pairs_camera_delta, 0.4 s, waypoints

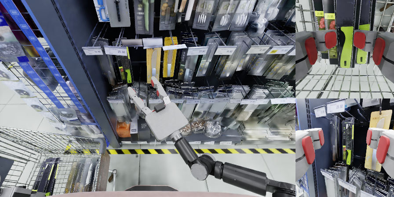R -28 -63 662, -50 -76 40, 86 -41 30, 106. L -645 587 821, 6 64 77, 100 -8 0, 22. Base. Camera 1461, -2 -64 -77

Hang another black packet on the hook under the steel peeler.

R: position x=+0 y=+0 z=+0 rotation rx=+0.0 ry=+0.0 rz=+0.0 | L: position x=+0 y=-35 z=-46 rotation rx=-0.1 ry=-1.1 rz=-0.9 grip=-1
